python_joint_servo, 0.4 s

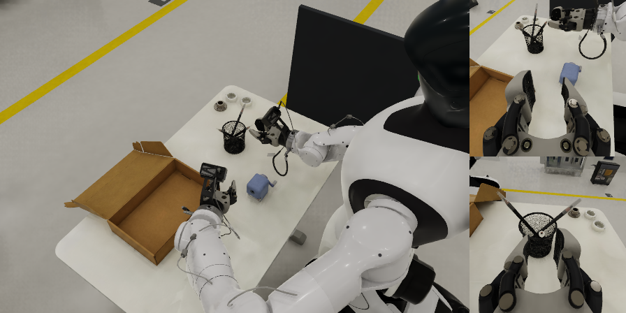R joints -83 -59 45 -105 -67 48 11, 503 -168 142, 99 -1 -16, 0 -100 6, 35. L joints 15 -25 15 -98 31 -32 18, 431 122 207, 27 -93 -26, -96 -28 0, 40. Camera 47 666 1126, 35 -54 -77, -84 -54 0
right.servo_j([-1.448, -1.029, 0.785, -1.840, -1.173, 0.840, 0.186])
right.gripper.move(0.035)
left.servo_j([0.269, -0.433, 0.265, -1.707, 0.544, -0.550, 0.319])
left.gripper.move(0.040)

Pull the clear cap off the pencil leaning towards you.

right.servo_j([-1.473, -1.105, 0.870, -1.796, -1.246, 0.755, 0.218])
right.gripper.move(0.034)
